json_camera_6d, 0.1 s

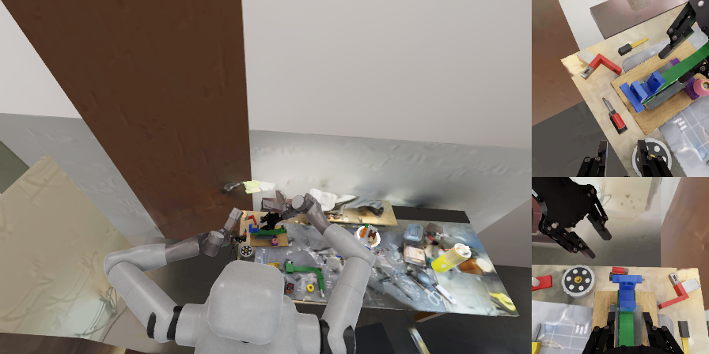R -15 245 1198, -71 48 53, -3 -76 65, 32. L -132 290 1170, 33 12 94, 85 39 -35, 34. Camera 1193, 2 -65 -76
{"right": {"position": [-0.015, 0.245, 1.198], "rotation": [-0.708, -0.444, -0.548, -0.027, -0.759, 0.650], "gripper": 0.032}, "left": {"position": [-0.132, 0.290, 1.170], "rotation": [0.408, -0.912, -0.031, 0.851, 0.393, -0.349], "gripper": 0.034}}

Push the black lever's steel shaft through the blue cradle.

{"right": {"position": [-0.015, 0.245, 1.198], "rotation": [-0.709, -0.444, -0.548, -0.027, -0.759, 0.651], "gripper": 0.032}, "left": {"position": [-0.122, 0.305, 1.176], "rotation": [0.307, -0.952, 0.008, 0.919, 0.294, -0.262], "gripper": 0.034}}
